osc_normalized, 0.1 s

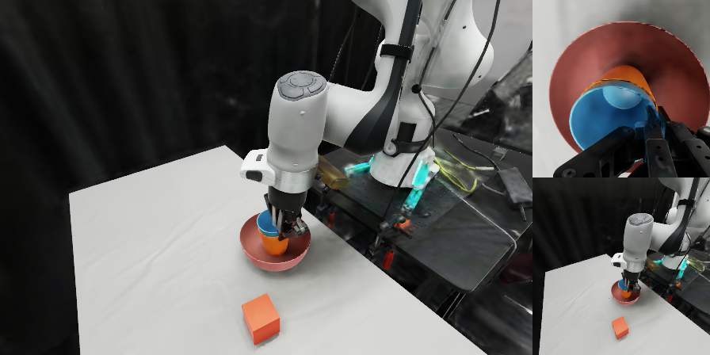R 457 37 91, 0 -12 -99, 0 99 -12, 6. Camera 698 369 528, -43 -70 -56, -84 54 -3

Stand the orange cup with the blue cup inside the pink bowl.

[0.002, -0.002, -0.001, 0.000, 0.000, 0.000, 1.00]
